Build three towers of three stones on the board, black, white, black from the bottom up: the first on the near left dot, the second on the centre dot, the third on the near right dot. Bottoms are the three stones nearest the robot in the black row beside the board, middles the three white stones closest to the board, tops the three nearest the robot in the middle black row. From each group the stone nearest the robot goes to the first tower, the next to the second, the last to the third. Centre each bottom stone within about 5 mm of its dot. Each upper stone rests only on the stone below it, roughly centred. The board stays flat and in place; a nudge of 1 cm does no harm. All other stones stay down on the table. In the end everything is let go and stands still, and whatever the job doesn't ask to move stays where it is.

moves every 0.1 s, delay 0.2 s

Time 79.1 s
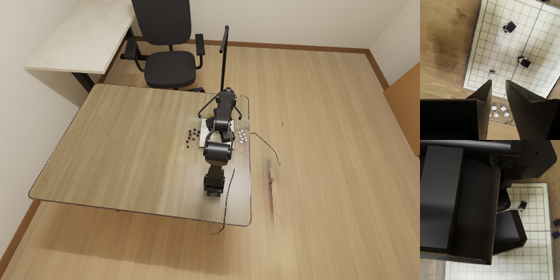C562 R513695366500600502475498597017

R430523503500461500500
R435523496500464499500
R448518493500471499500
R467511494500481500500
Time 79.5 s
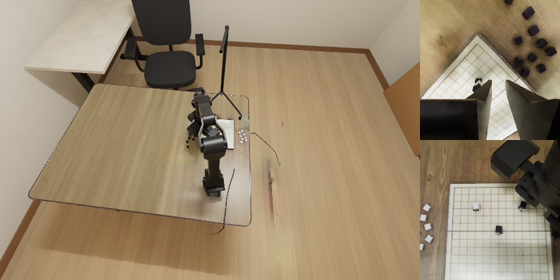C562 R488704368499600502431498573017

R487504497500492500500
R497501499
hold
hold
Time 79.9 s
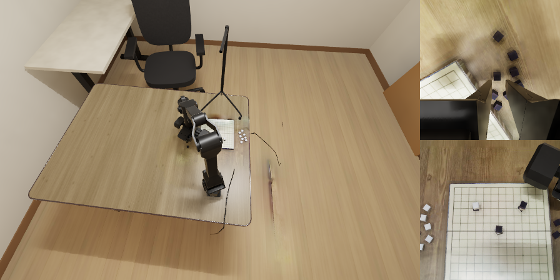C562 R476708366499600501417498555017

hold
R500503501
R500505501
R500504500
R500504500
R500504500
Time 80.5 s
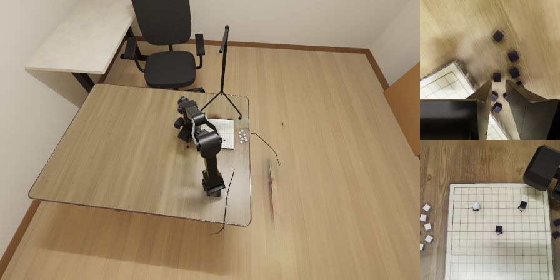C562 R476709367499600501417498555017

R500505500
R500505500
R500505500
R500504501
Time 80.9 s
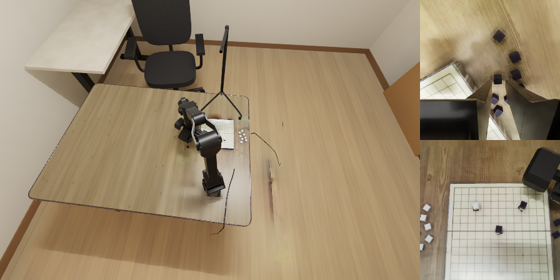C562 R476711366499600501417498555017

R500504500
R500504500
R500505500
R500505500
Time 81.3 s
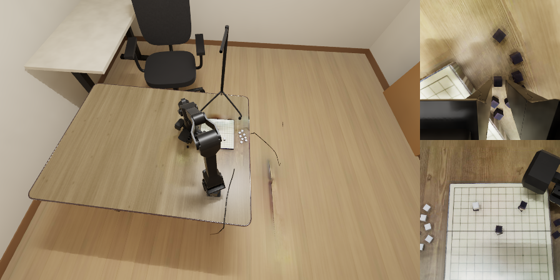C562 R476712367499600501417498555017

R500503500
hold
hold
hold
